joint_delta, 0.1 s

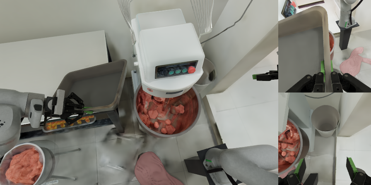R joints -7 -53 -28 -150 -9 128 -23, 351 -691 159, 51 1 -86, -2 -100 -2, 88. L joints -33 -26 14 -133 -53 110 104, 364 154 216, -15 -82 -55, -97 23 -8, 10. Camera 126 2 866, 37 -10 -92, -26 -97 0

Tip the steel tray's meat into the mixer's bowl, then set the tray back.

L521485492467545566547490
